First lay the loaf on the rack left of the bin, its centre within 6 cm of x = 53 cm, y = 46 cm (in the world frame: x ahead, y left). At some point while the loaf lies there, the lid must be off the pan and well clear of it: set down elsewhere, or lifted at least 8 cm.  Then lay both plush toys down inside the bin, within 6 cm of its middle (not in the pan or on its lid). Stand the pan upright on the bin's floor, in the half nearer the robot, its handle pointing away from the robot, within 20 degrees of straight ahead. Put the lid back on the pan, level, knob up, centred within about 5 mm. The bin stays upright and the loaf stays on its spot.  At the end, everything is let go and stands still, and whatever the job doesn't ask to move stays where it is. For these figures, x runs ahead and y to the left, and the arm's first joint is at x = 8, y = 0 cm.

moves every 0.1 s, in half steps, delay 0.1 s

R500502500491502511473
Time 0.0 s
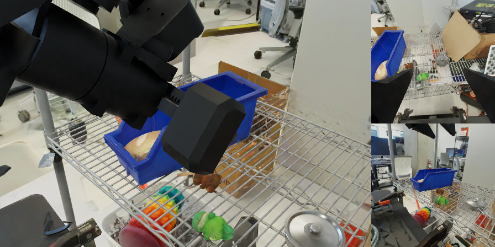C532 R503556336564558550563498422086

R499502497482504525473
R498500499487502518487
R500500500496500505508
hold
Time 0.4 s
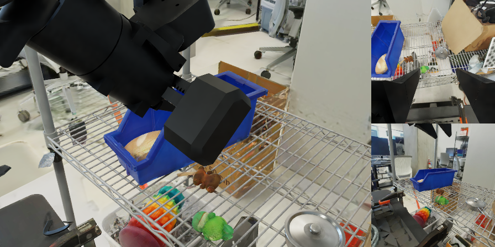C532 R502556336558569544562498421060

hold
hold
hold
R501502507499500502500
R504508526499500506500
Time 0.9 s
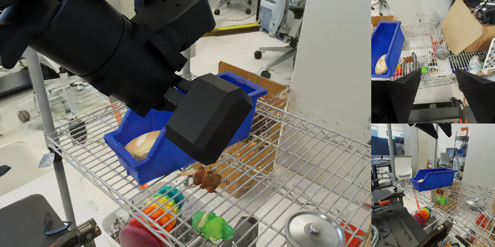C532 R503557336558568544562498422057

R505516557500500511500
R502528587498502514500
R495540612496502518500
R486554632494500519500
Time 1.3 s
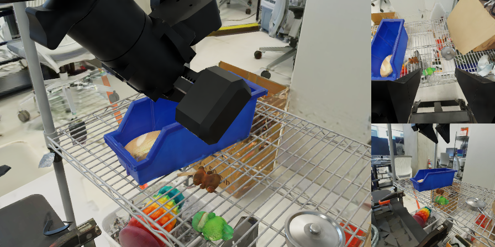C532 R503561349552573543562502422057

R472566643492500518500
R454580650490502517500
R437590649489502515500
R423598641489502510500
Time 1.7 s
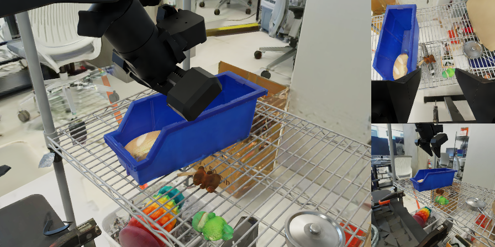C532 R496576378543582538561504421057

R413600623488502508500
R413596603489502506500
R421584578492502503500
R438564555493502501500
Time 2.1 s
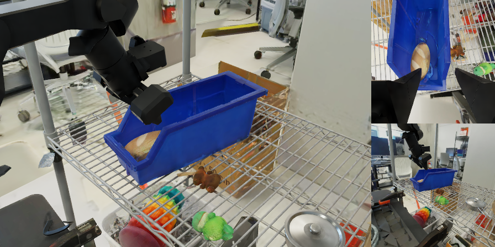C532 R478596401539587530560501420057

R459538532
R485514513
R498502504
hold
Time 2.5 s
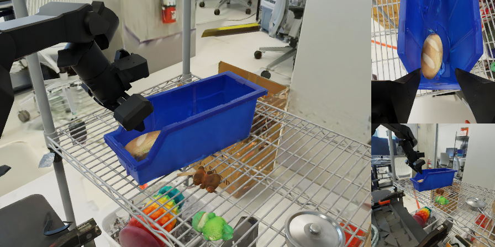C532 R471603407539588528560499420057

hold
hold
R500524504502498505500
R496576514505496518500
R493616515509494528500
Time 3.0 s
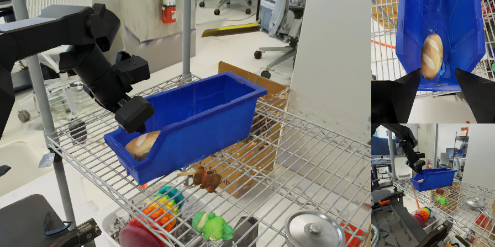C532 R471606407537588529560501420057

R491598509508494526500
R495548502503496512500
R499506502
hold
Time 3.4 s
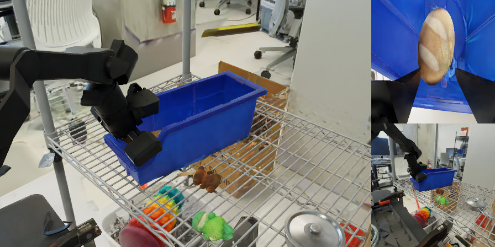C532 R470621409524591533561513422057

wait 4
R502500496497500497500
R503502493493500492500
R506500492491500491500
R509502491491500491500
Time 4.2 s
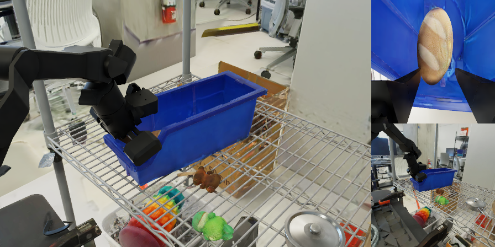C532 R470621408526591531562509422057

R509502491487502490500
R509502491483502490500
R509502491483504490500
R506504492484502491500
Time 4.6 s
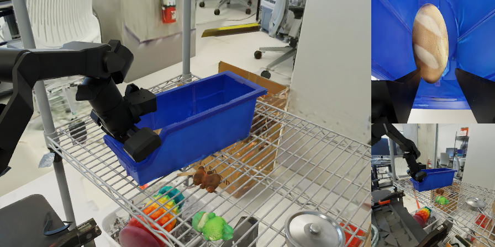C532 R472622406532592522562497421057

R507504499494502493500
R506504505504502495500
R505504509510500498500
R504502506510500498500
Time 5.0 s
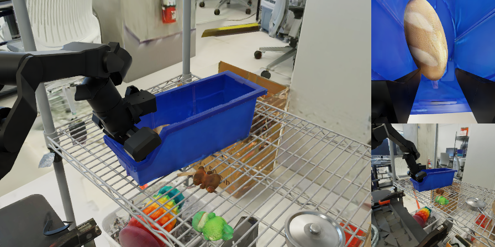C532 R473623406536591519561493421057

R504504506508500497500
R503504508508500497500
R505504509509500495500
R503504508508500497500
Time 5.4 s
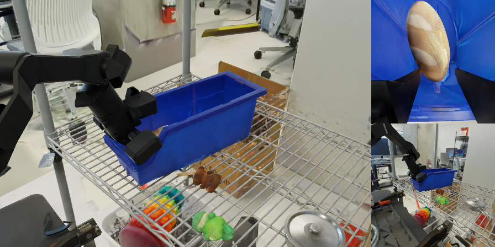C532 R474624407538589525560497420057

R503502503
hold
hold
hold
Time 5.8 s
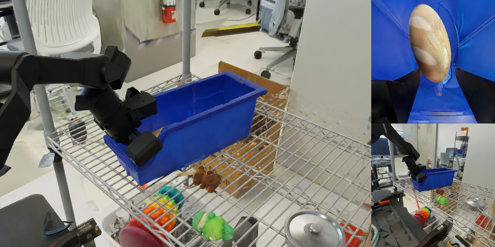C532 R474624408538588527560498420057

R495482496
R490466493
R492466494500494496500
R495476498499488493500
R500472500499478488500
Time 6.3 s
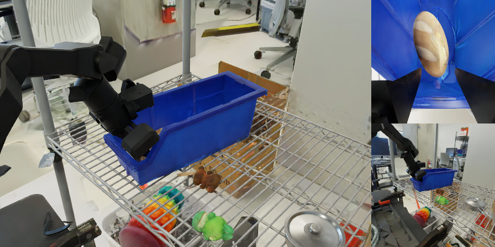C532 R473619407539588528562497422057

R502462501498470486500
R503458503496466485500
R506460505496468485500
R510462507497468483500
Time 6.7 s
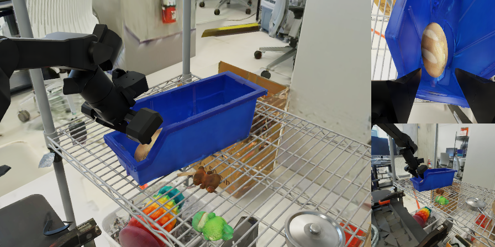C532 R473612407540585534576490436057

R510464507497466483500
R514464508496466485529
R516464509496466485529
R519462511496466485516
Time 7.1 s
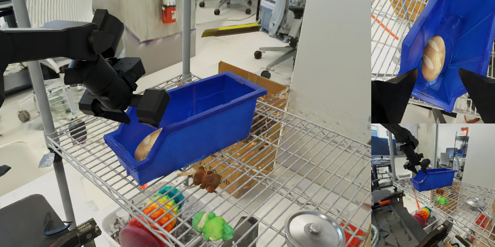C532 R475605408540582542588480456079

R521464512496466485500
R525466513496466485500
R526468514498466486500
R529468518498466486500
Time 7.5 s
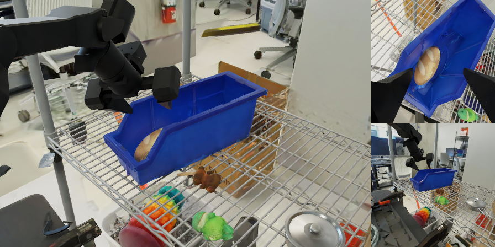C532 R479598411537579549593470479085

R532470517496466485500
R519482511498480490500
R505498504499494497500
R499504502
